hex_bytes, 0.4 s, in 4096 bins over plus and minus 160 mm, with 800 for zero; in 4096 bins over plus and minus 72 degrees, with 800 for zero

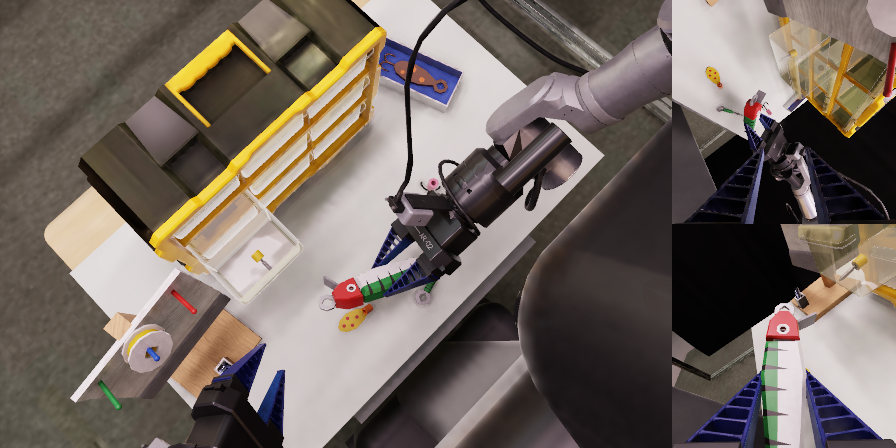R 67 878 89, -71 36 -61, -42 47 77, 42. L -78 717 -24, 21 66 72, -44 -59 67, 44. Camera 1016, 0 98 19, 100 0 0

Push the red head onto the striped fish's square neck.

4BBAF388B7236BE56FFFF81EA088488F59A34EC94E
